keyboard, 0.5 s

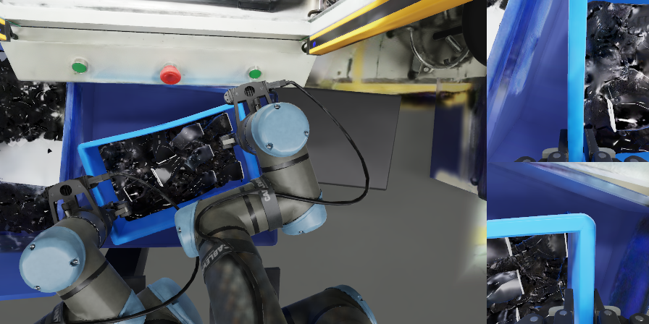R 140 763 -68, 2 99 -10, 97 0 24, 17. L -169 761 -223, 2 100 -5, 96 0 28, 17. Camera 1120, 17 97 -16, 98 -17 0

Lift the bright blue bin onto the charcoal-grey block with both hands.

R> r12 x17 L> r12 x16
